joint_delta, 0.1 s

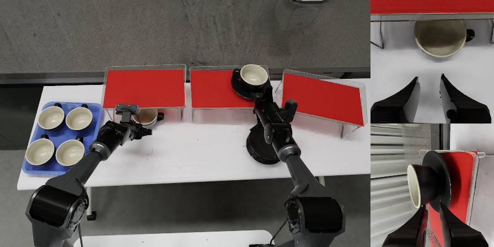R joints -1 97 -66 1 0 90, 503 -307 210, 90 -3 -44, -44 1 -90, 17. L joints -20 107 -74 5 33 -20, 432 145 105, 48 -10 -87, -9 -99 7, 27. Camera 1 0 936, 48 -5 -88, -4 -100 3

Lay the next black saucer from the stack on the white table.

R501466568488550511501 L493498521486438538505
